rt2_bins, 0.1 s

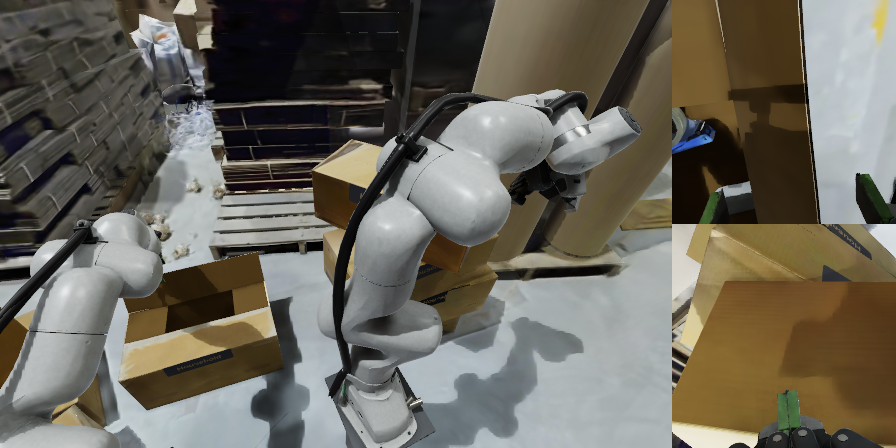R 185 -823 831, 48 12 -87, -56 80 -20, 1. L 742 213 413, 16 -2 -99, 98 -9 16, 87. Camera -319 -70 1403, 69 -31 -65, -41 -91 -1

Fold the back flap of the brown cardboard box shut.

0 128 128 128 128 128 128 255 128 128 120 128 128 128 3
